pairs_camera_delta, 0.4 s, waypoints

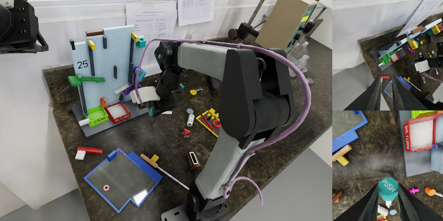R -43 0 645, -39 60 70, -40 -79 46, 29. L -267 -133 392, 4 7 100, 99 -13 -3, 17. Camera 597, 20 -64 -74

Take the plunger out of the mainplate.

R: position x=-4 y=+26 z=+39 rotation rx=+5.8 ry=+8.1 rz=-14.7 grip=-11 | L: grip=-1
